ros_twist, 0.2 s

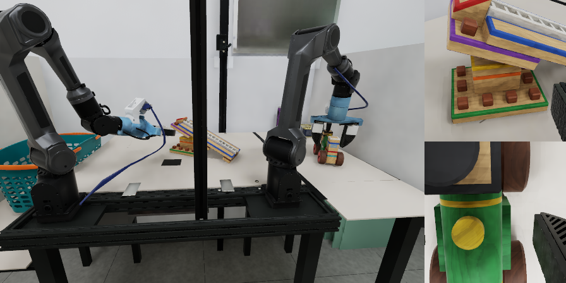R 221 -572 70, 18 -7 -98, -37 -93 0, 72. L 273 65 119, 73 -63 -28, -65 -76 0, 94. Camera -494 -54 318, 95 -8 -31, -9 -100 0

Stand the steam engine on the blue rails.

right_twist: {linear: {x: -0.001, y: -0.002, z: 0.001}, angular: {x: 0.00, y: 0.00, z: 0.00}}
right_gripper: {position: 0.073}
left_twist: {linear: {x: 0.000, y: 0.000, z: 0.000}, angular: {x: 0.00, y: 0.00, z: 0.00}}
left_gripper: {position: 0.096}
